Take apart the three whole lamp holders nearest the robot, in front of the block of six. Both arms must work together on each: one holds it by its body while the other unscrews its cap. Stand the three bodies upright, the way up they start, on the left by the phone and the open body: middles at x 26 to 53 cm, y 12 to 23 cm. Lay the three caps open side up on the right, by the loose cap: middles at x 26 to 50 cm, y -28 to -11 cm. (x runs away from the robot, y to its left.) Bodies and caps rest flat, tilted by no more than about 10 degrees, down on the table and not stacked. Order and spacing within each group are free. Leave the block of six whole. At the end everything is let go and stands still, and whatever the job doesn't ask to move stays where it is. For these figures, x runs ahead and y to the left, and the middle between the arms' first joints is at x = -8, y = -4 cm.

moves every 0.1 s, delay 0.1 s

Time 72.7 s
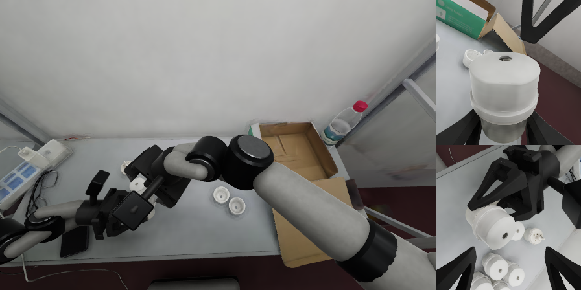C557 R463597281437578497429445544066e561550225 L461615273599516503512445418039e383566196

R503507497518498503500 L502493499482503496490
R502507498518498504500 L502493499483504496490
R501509497518499504500 L502493499482504496490
R500510496518499504500 L502492500482503496490
R500511498518499504500e508518485 L502492499482503495490
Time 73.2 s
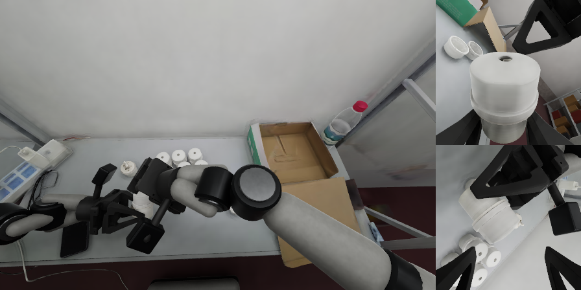C557 R463599281431570521433428519066e567553219 L461613272599509494504420440039e385565201

R500511499518499504500e507520485 L502492499482503495490
R499511500515500504500 L502494499485502496490
R499509501512500503500 L503494500488502497490
R498508501511500503500 L502495500490502497490
R498506499508500502500 L502496500492502497490
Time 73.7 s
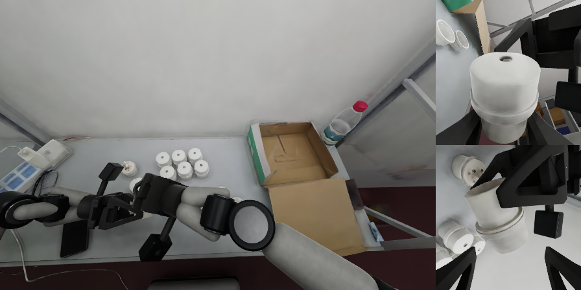C557 R462603282427557537437422496066e569560214 L461612272600501490497408461039e388565206

R497506498505500502500 L502496500495501498490
R497504501506501502500 L502497500497501499490
R497505501506501502500 L501497500497501499490
R496505499505500502500 L501498500497501498490
R496504500505500502500 L501498499497501498490
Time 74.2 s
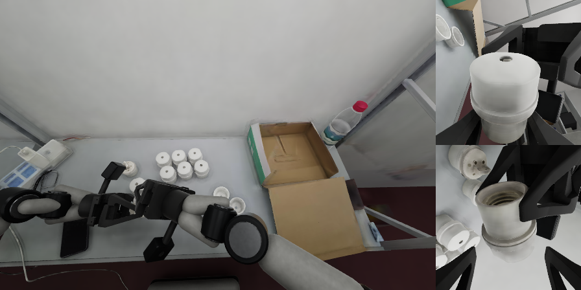C557 R461606283425551542439422488066e568563212 L461611272599498489494406467039e390566208

R496504501505500502500 L501498499497501499490
R497505500504500502500 L501498500
R497504501504500502500 L501498500
R496503502504500502500 L501498499
R496504502503501501500
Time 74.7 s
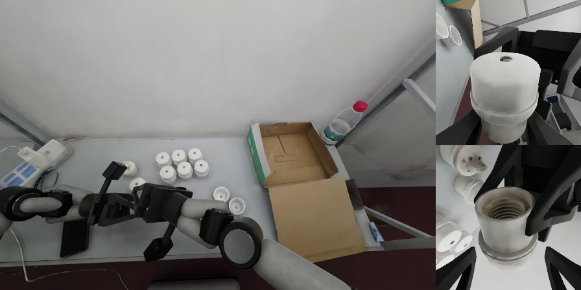C557 R460607283424546546441422480066e567566212 L462611272599497489494405469039e390566208

R496504501503501501500
R496504501504500502500
R497503501503500502500
R498503500
hold
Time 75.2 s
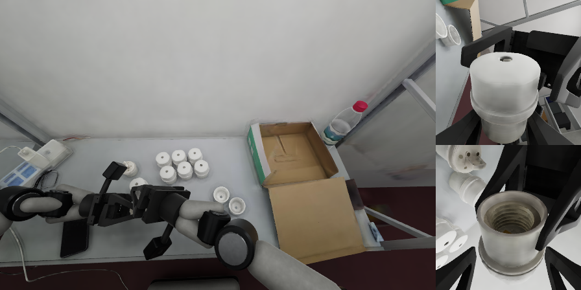C557 R458608284423542548442422476066e566568212 L462611272599497488493405470039e390566208

hold
hold
hold
hold
hold
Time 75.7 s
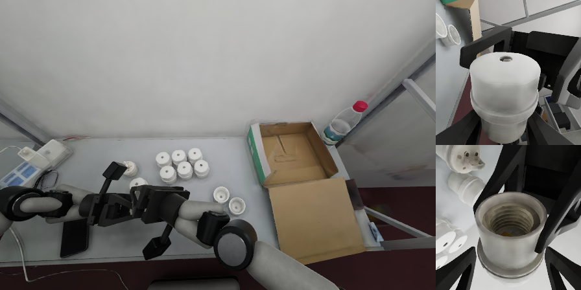C557 R458608284423542548443422476066e566568212 L462611272599497488493405470039e390566208

hold
hold
R500500500500500500460
R500500500500500500460
R500500500500500500460
R501500500500500500460
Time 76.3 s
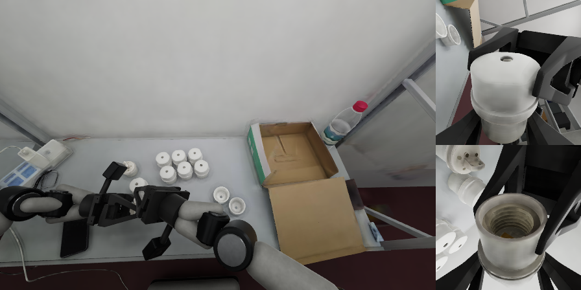C557 R458608284423542548443421476047e566569211 L462611272599497488493405470039e390566208

R500500500500500500460
R500500500500500500460
R500500501501498507490
R500499501501495515490
R499500501500494518490
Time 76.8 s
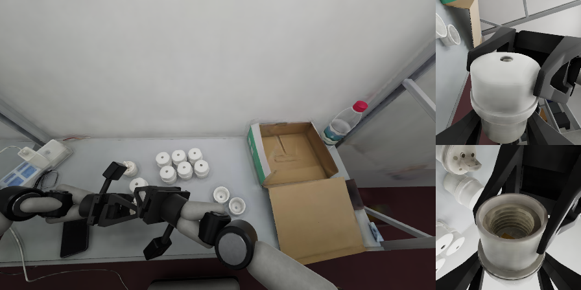C557 R458608284417532546453416474047e565570211 L462611272599496488493405470039e390566208

R499499502500495516490
R499498507499497508490
R500498511
R501496515e493507504
R501496512e494508501
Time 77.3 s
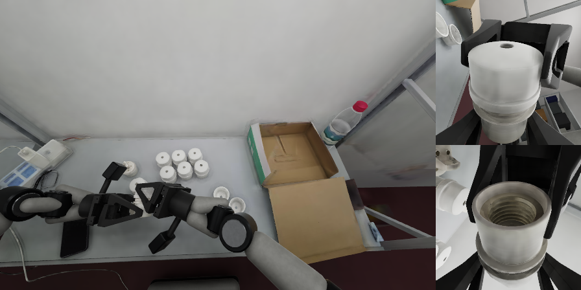C557 R458607287411520541467410472047e562574212 L461611272599497488494405470039e390566208

R500497511
R499500509
R500499508
R505495504496502502490 L495501502502497502490
R510495500491505505490 L489503503505495505490
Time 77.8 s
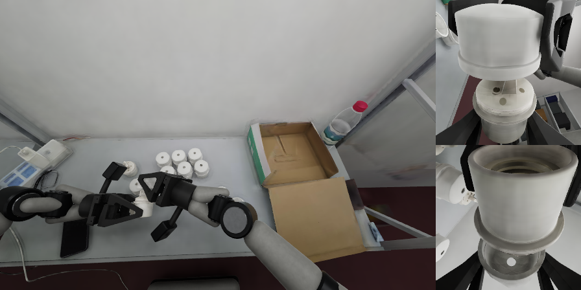C557 R458606292411520541467409474047e560576212 L462610272599497488494405470039e390565208

R513498499489506505490e508505487 L484506503506493507490
R515503497488506504490e508506486 L482508504506492508490
R514505495488505505490 L483508505506493508490
R512505493488504505490 L484507507506493507490
R513506495488505504490 L485507509506493506490
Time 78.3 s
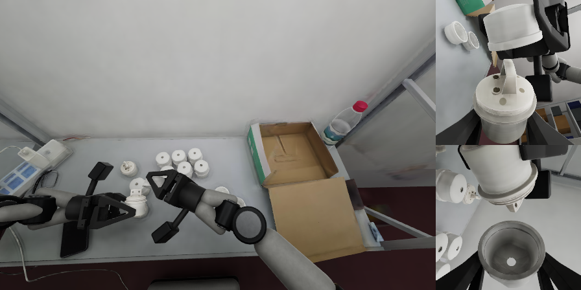C557 R464605291413520546475403494047e563577208 L456612273600509498508409460039e385562203

R513505496489506504490 L485508508506493507490
R513505496489505504490 L486508507506493507490
R512507495488505505490 L485507508507493507490
R512507496488506505490 L485508509507493507490
R511507494489505504490 L486508509506493507490
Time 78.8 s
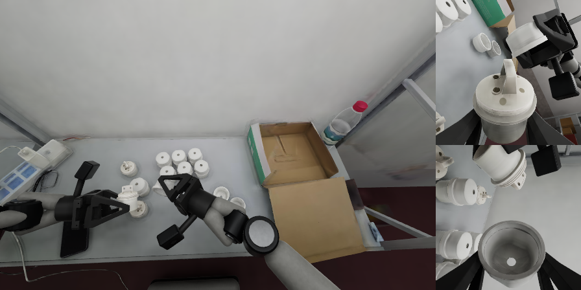C557 R470608288416522550486403519047e567577203 L449615277597521511524416451039e381559199

R511507494489505504490 L486507509506493506490
R512507495488506505490 L486507510506492507490
R511507495488505505490 L486508510506492507490
R510508494489505504490 L487507510506493507490
R510508495489505504490 L486508510506493507490
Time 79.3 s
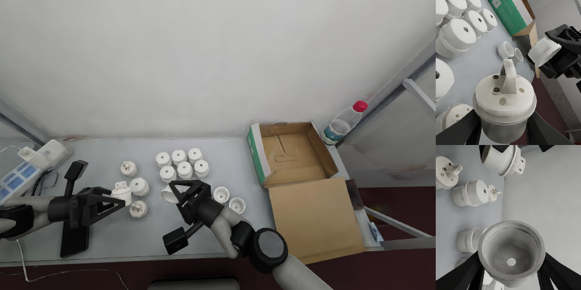C557 R476612286419525553497408539047e571576199 L443618281592530524539425446039e379557195

R509508493489504505490 L486508510507493507490
R510508494488505505490 L486508509507493507490
R510508494488505505490 L486509509506493507490
R509508494489505505490e504501490 L486509510506493507490
R509509494489505504490e504501490 L486509510506493508490
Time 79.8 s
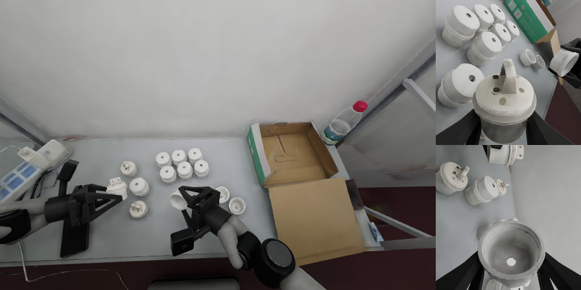C557 R480616283422528556510418556047e573575195 L438621286585537537552436444039e378557193

R507509492488504505490 L486509510507493508490
R508509492488504505490 L487508510507494507490
R509508494488505505490 L487509509506494507490
R508508494488505505490 L487508510506493508490
R507508494489504505490 L487508510507493508490
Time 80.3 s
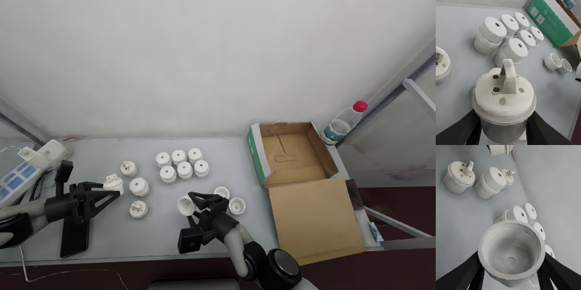C557 R484620281424532557522431569047e575574192 L433624290577542548564448443039e377558192

R507509493489504505490 L487508510507493507490
R507509493488504505490 L486509510506493507490
R507508494489504505490 L487508510506493507490
R507508494489504506490 L488508511507493507490
R507508493488505506490 L488509510507493507490
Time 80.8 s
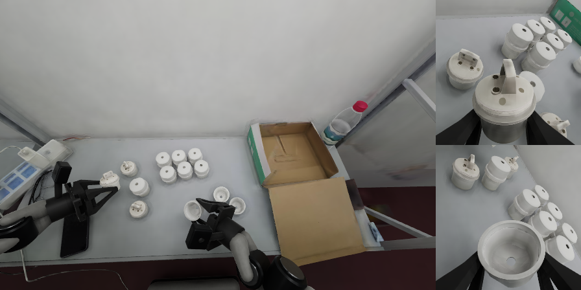C557 R489626278426537557536451579047e577573190 L428627295565545562576464446039e378560191

R506509493489505505490 L488509509506493506490
R506508494489504505490 L486510510506493507490
R506508495489505506490 L486510511507493508490
R507508495489504506490 L487509510507493507490
R505509494489504506490 L488510510506493506490
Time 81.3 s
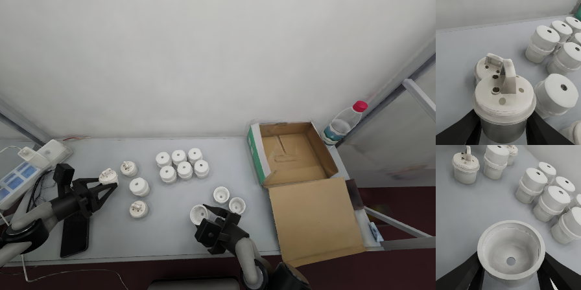C557 R492630275428541556547469583047e577572188 L424631298554544571584478450039e379564190

R505509495490504505490 L488510509506493506490
R506509495490504504490 L489509509506493506490
R505507497492503503490 L490507506504494504490
R504505498494502503490 L491506506504495504490
R503506497494502504490 L490506506505495505490
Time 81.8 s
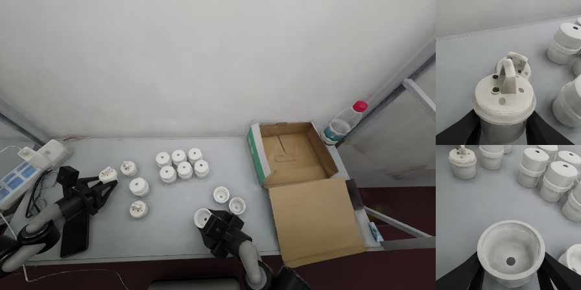C557 R494634273429545554555487583047e578572187 L420634302544542579589490456039e382569191

R504507497493502504490 L491507505504495504490
R503506497493502503490 L491508504503495503490
R503504498494502502490 L491506505503496503490
R502503498496501502490 L492505504503496503490
R502502499 L493505503502497502490
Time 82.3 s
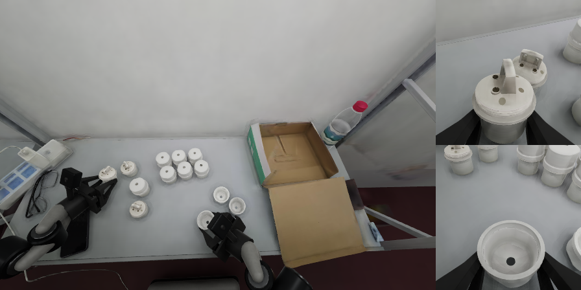C557 R495638272430547553559499580047e578572187 L418637304536540584592498461039e384573191

R502503499 L494505502
R501503500 L493506502
R500502500 L495505502
R500501500 L495506502
R499500500 L496506502
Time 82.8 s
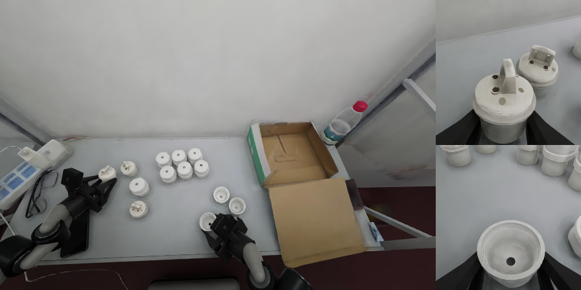C557 R497641271430549552560500580047e578573186 L416639305534540585593499463039e385574192

R499500500 L496505501
R499501500 L497505501
R498501501 L496505501
R498501501 L495506501
R499500500 L496506501
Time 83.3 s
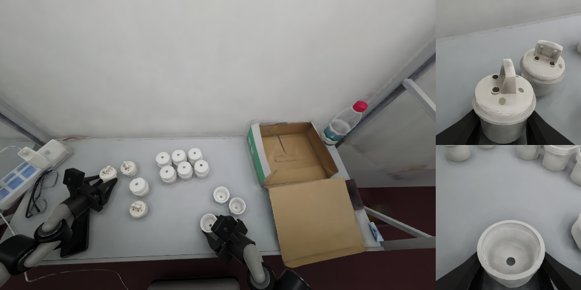C557 R498643270430549552560500580047e577574186 L415641306534540585593499463039e386576192

L497504501
R499498501 L498503500
R499498501 L497501500
R499498501 L497502499
R499497501 L497502499
R499497501 L496502499
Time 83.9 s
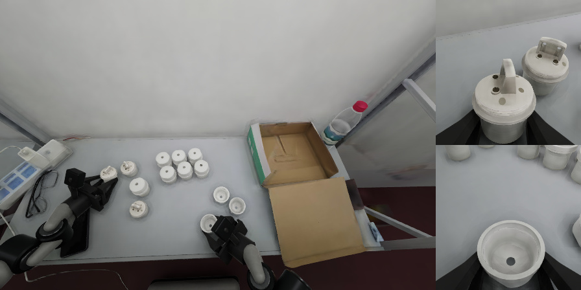C557 R498643270430549552560500580047e577574186 L415642306534540585593499463039e387576193

R499498501 L497501499
L499500500
hold
hold
R499499500500500501515 L499500500500500501522
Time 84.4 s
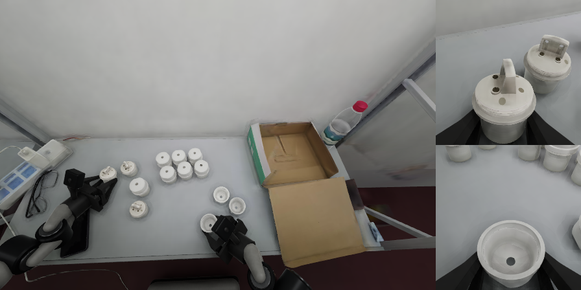C557 R497643270429548552559500581047e577574186 L415642306534540585593499463039e387577192

R499499500500500501515 L499500500500500500522
R500500500499500500514 L500500500500500500520
hold
hold
hold
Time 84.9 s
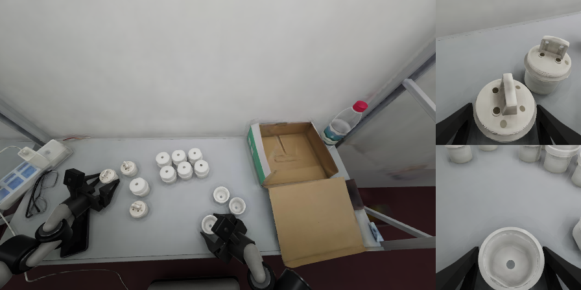C557 R497643270429547552559500581060e577574186 L415642306534539585593500463060e387577192

hold
hold
hold
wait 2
R499494500 L500496500
R498488500 L500491500
